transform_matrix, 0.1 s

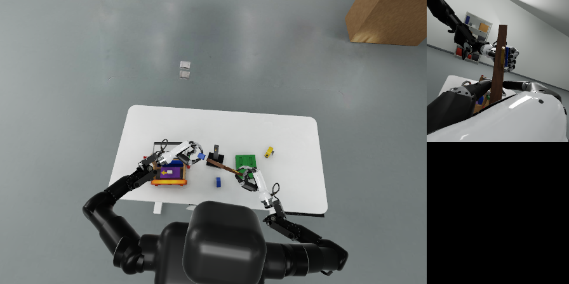R 321 -98 295, 25 96 15, 88 -28 38, 14, tips -19 119 199, -20 161 220, -32 110 174, -53 115 167, -72 125 156. L 382 60 318, -36 -93 6, 89 -32 32, 21, tips 30 115 189, 33 173 200, 39 126 148, 60 131 142, 82 134 135. Camera 37 5 1247, 41 0 -91, 4 -100 1
right matrix: -0.401 0.882 0.246 0.321 -0.036 -0.283 0.958 -0.098 0.915 0.375 0.145 0.295; gripper: 0.014; thumb: -0.019 0.119 0.199; index: -0.020 0.161 0.220; middle: -0.032 0.110 0.174; ring: -0.053 0.115 0.167; little: -0.072 0.125 0.156
left matrix: 0.285 0.890 -0.357 0.382 -0.167 -0.321 -0.932 0.060 -0.944 0.325 0.057 0.318; gripper: 0.021; thumb: 0.030 0.115 0.189; index: 0.033 0.173 0.200; middle: 0.039 0.126 0.148; ring: 0.060 0.131 0.142; little: 0.082 0.134 0.135

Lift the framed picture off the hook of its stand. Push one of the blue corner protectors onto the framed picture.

right matrix: -0.393 0.884 0.252 0.321 -0.039 -0.290 0.956 -0.099 0.919 0.366 0.148 0.293; gripper: 0.000
left matrix: 0.273 0.893 -0.357 0.380 -0.166 -0.322 -0.932 0.060 -0.947 0.314 0.060 0.314; gripper: 0.000
